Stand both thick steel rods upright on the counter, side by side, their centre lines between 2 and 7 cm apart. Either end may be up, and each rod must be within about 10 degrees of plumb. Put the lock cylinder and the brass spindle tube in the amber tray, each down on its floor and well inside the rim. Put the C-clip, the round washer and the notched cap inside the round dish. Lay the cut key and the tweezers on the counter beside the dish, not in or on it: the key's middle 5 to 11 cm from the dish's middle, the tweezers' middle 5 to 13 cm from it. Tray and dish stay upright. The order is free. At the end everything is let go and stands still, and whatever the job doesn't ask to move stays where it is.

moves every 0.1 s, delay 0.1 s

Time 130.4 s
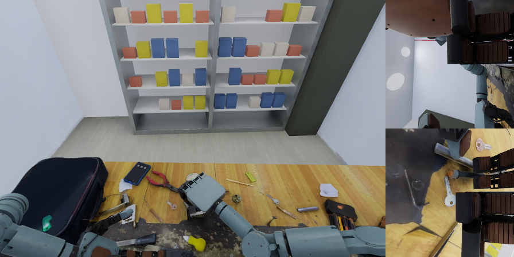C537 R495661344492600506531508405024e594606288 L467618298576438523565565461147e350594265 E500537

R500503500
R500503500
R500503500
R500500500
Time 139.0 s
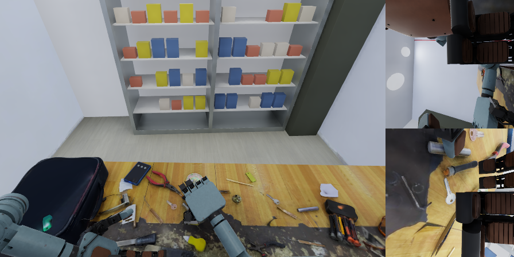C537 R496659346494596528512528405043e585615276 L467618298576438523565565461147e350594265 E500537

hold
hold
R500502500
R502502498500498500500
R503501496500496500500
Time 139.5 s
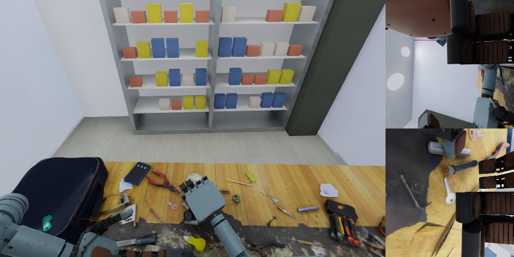C537 R496659346494596528513528405042e586615276 L467618298576438523565565461147e350594265 E500537

R505500494500494500500
R506501492500491500500
R508501490500489500500
R510501488500487500500
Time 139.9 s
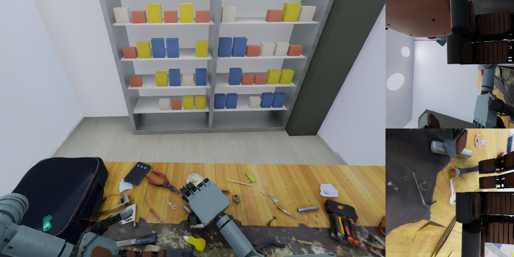C537 R498659342490596526526528407042e594614279 L467618298576438523565565461147e350594265 E500537

R511502489500487500500
R512502489501487499500
R509501493501491499500
R506501497501495499500
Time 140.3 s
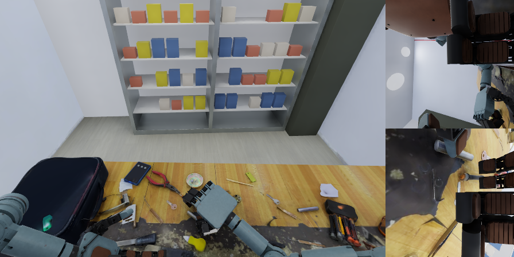C537 R502659337485596524542528414042e603612282 L467618298576438523565565461147e350594265 E500537

R502501498
hold
hold
hold
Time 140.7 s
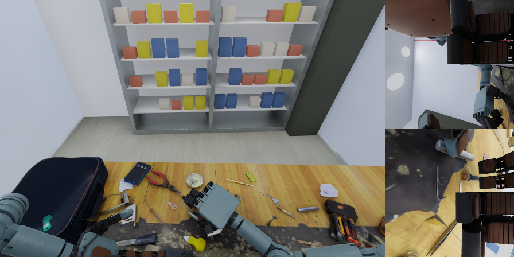C537 R503659337485596524544528415042e606611283 L467618298576438523565565461147e350594265 E500537

R504501497500498500500
R507500493500495500500
R511501491500493500500
R513501491500493499500
R516502489500491499500
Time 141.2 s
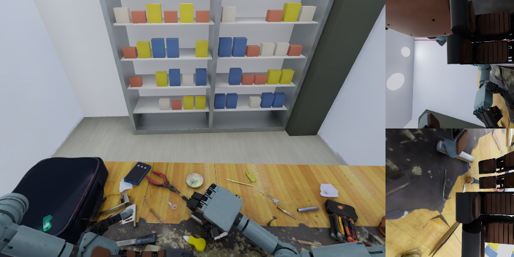C537 R506659333483596522552528419042e611609284 L467618298576438523565565461147e350594265 E500537

R517501488500490500500
R520502488501491499500
R520501488501492499500
R518501490500496500500
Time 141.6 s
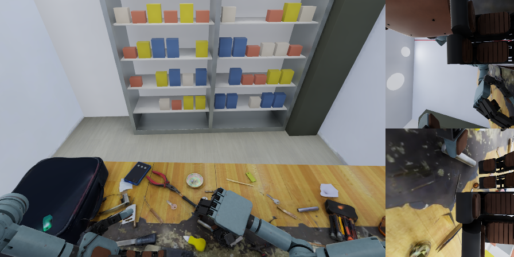C537 R514659327480596520563528428042e618606285 L467618298576438523565565461147e350594265 E500537

R516501492
R514501493
R512501494
R506501497e503496503
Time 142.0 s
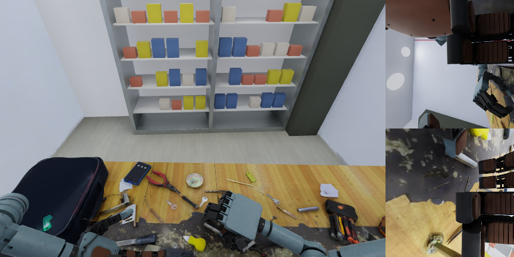C537 R520659324480596520563528428043e623604284 L467618298576439523565565461147e350594266 E500537

Re499497504
hold
hold
hold
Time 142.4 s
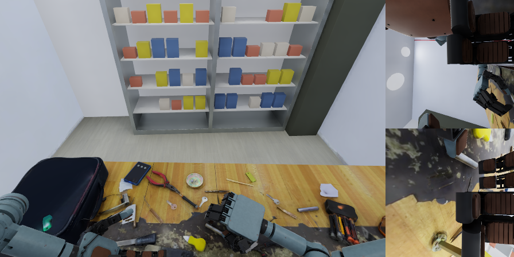C537 R520659324480596520563528428042e624603284 L467618298576439523565565461147e350594265 E500537

R500499500
R500496500
R500488500
R500482500
R500488501500505500485
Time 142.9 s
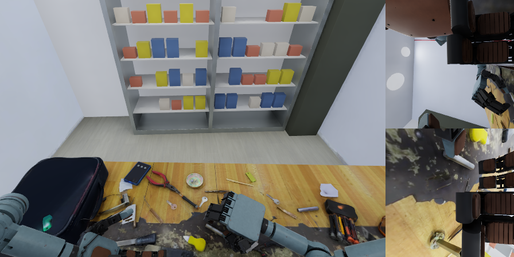C537 R520655323480596519564528428043e626603283 L467618298576439523565565461147e350594265 E500537

R500498501501510499485
R498501498500517499500
R497500497500523500500
R497501495498524501500
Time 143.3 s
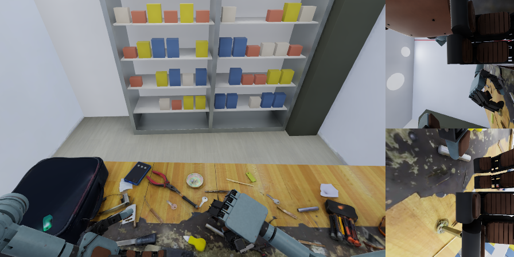C537 R521655325490596527544529415027e625608277 L467618298576439523565565461147e350594265 E500537

R496501496499525501500
R496501496500525501500
R496501496500524500500e459523482
R495501497500524500500e453519482
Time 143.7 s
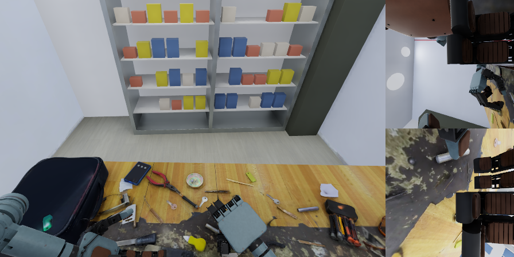C537 R521655324502595530509530405027e612619267 L467618298576438523565565461147e350594265 E500537

R494499498501524500500
R494500497500519500500
R495500498500515500500
R498500499500511500500
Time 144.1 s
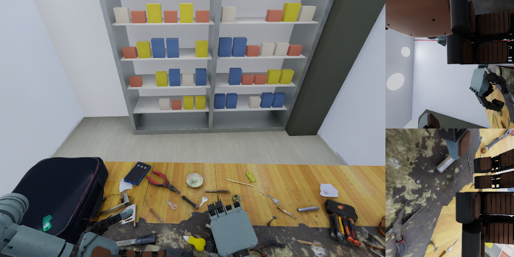C537 R520655324511595529483531407028e595624261 L467618298576438523565565461147e350594265 E500537

R497500499500506501500
R498500500
hold
hold
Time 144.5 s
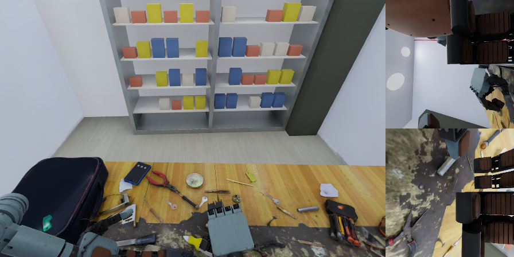C537 R519655324513595529475531408028e589624258 L467618298576438523565565461147e350594265 E500537

hold
R503503499
R505505498
R508509496500502499500
R510513495
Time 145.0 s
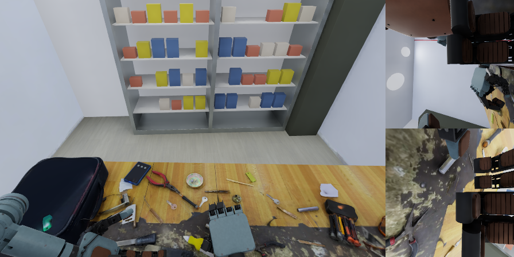C537 R521657323514595529473531409028e589625258 L467618298576438523565565461147e350594265 E500537

R507512496
R504510498
R502507500
R501505500
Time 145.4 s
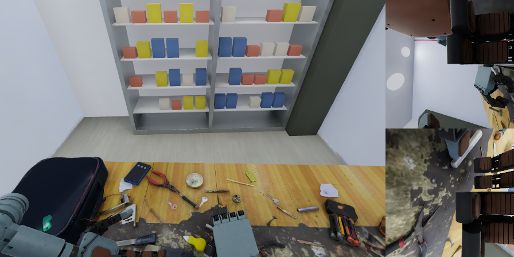C537 R523661322514595528473531409028e590625256 L467618298576438523565565461147e350594265 E500537

R500503500
hold
hold
hold
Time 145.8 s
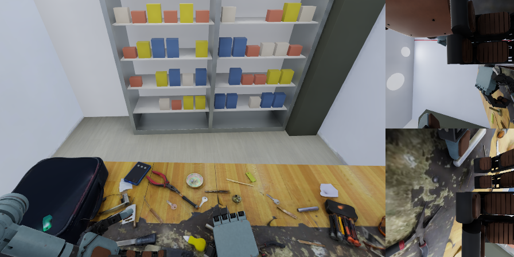C537 R524662322514595528473531409028e589625256 L467618298576438523565565461147e350594265 E500537

R500501500
R500502500
R500503500
R500503500
R500502500
R500502500
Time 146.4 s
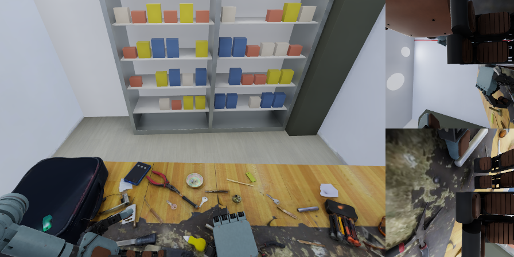C537 R524663322514595528473531409028e589625256 L467618298576438523565565461147e350594265 E500537

R500503500
R500503500
R500500500
R500500500
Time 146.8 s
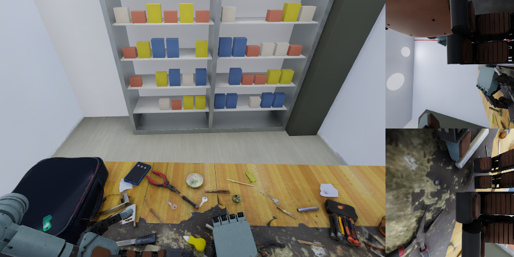C537 R523663322514595529473531409026e589625256 L467618298576438523565565461147e350594265 E500537

hold
hold
R500502500
R500504500
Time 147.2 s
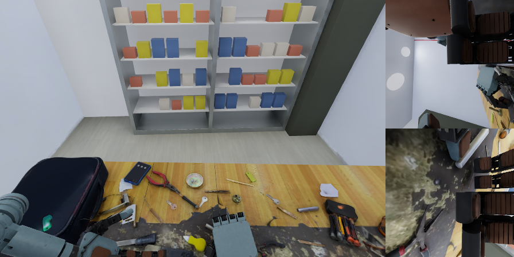C537 R523663322513595529473531409026e588625255 L467618298576438523565565461147e350594265 E500537

R500504500500501500481
R500503500500501500482
hold
hold
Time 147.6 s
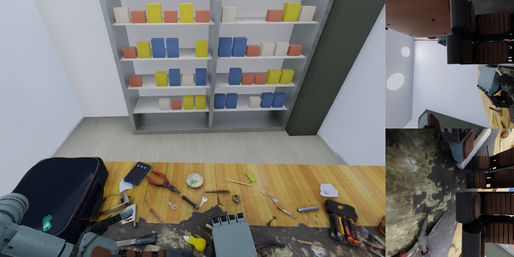C537 R523664322513595529472531409008e587625255 L467618298576438523565565461147e350594265 E500537

hold
hold
R501493500
R501485500
R500479500
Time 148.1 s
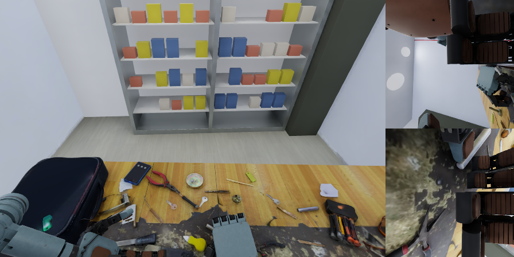C537 R523661321514595528472531409009e589625256 L467618298576438523565565461147e350594265 E500537

R499474501
R499484501
R500497500
hold
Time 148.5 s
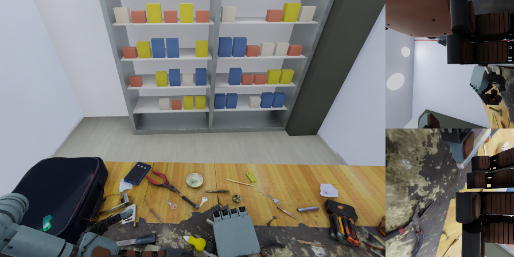C537 R523655322514595528472531409009e592625257 L467618298576438523565565461147e350594265 E500537

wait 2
R506499501498499496500
R512499501496498491500
R520497502493498485500
R526496502490497480500
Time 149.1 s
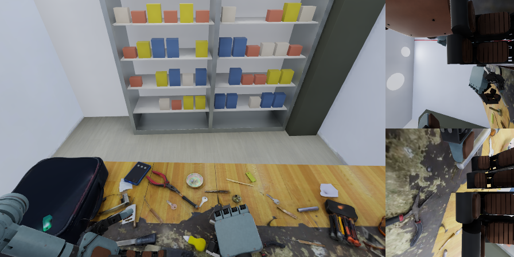C537 R529654322529593523479529407009e596624260 L467618298576439523565565461147e350594265 E500537

R528495503490497480500
R528495503490497480500
R528496503489497479500
R527496503490497480500
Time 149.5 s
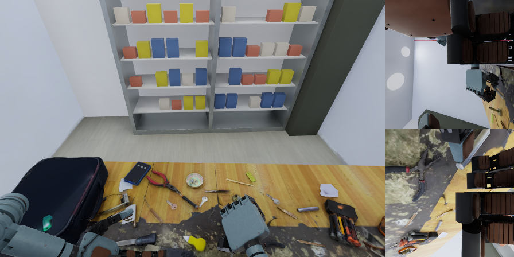C537 R541653323558581510492518402008e604621266 L467618298576439523565565461147e350594265 E500537

R526496503490496480500
R528496503490497479500
R527497503490497480500
R526496503490497480500
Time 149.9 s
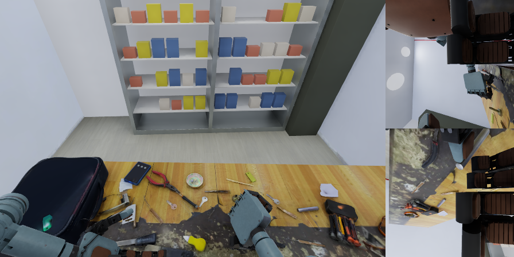C537 R554651324581558504502504400008e607617273 L467618298576439523565565461147e350594265 E500537

R528496503490497478500
R528496503490497479500
R528495503490497479500e499499503
R528495504490497478500e496510487
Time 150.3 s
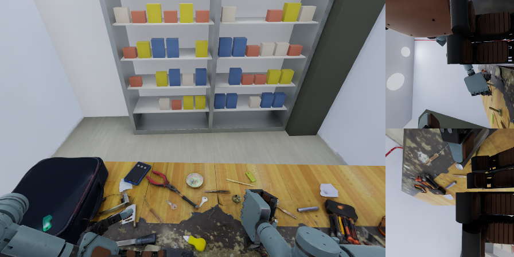C537 R567648326596526502506488401008e607614278 L467618298576439523565565461147e350594265 E500537

R522499501491498483500
R516501499493500489500
R511499500496500492500
R507500500497500495500
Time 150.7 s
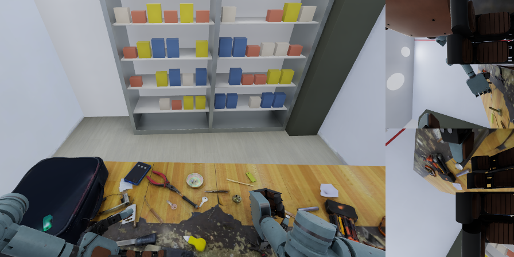C537 R575648326600506502504477403008e606617274 L467618298576439523565565461147e350594265 E500537

R503501501e497507490
R500501499e498506491
R499501498
hold
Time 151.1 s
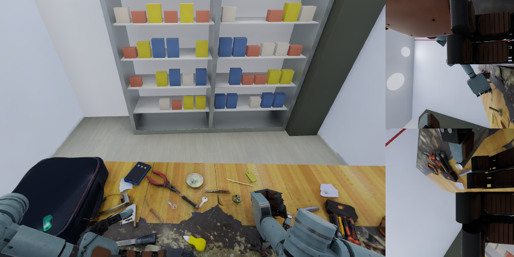C537 R575648326600504502503475403008e605618272 L467618298576439523565565461147e350594265 E500537

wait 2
R501503501501501501500
R501505501501502502500
R500505500500503502500e494509485
R501506500500503501500e492511481
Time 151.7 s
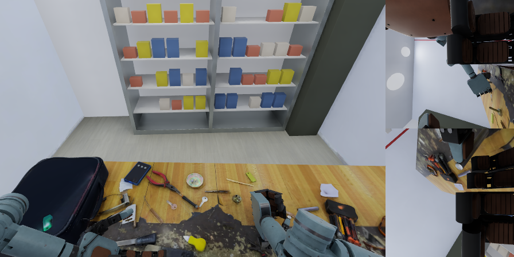C537 R576649327600505500501476403008e605619271 L467618298576439523565565461147e350594265 E500537

R500507498
R500504500500501501500
Re496505490
Re495505490
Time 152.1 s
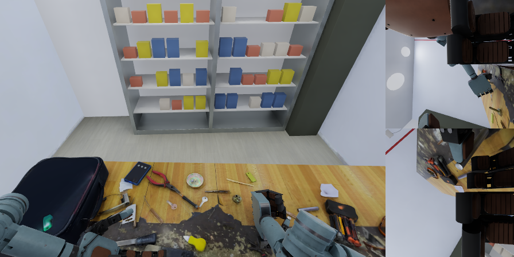C537 R576650327600506498499476403008e603622266 L467618298576439523565565461147e350594265 E500537

R499502498
hold
hold
R500501500
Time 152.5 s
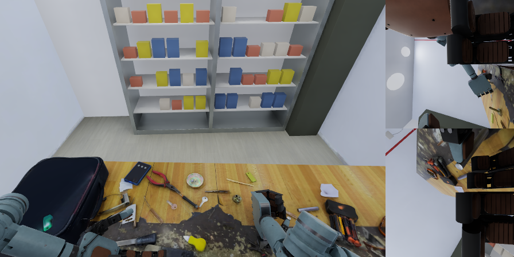C537 R576651326600507497499476403008e602623264 L467618298576439523565565461147e350594265 E500537

R500502500
R500503500e494506486
R500503500e492508483
R500504498
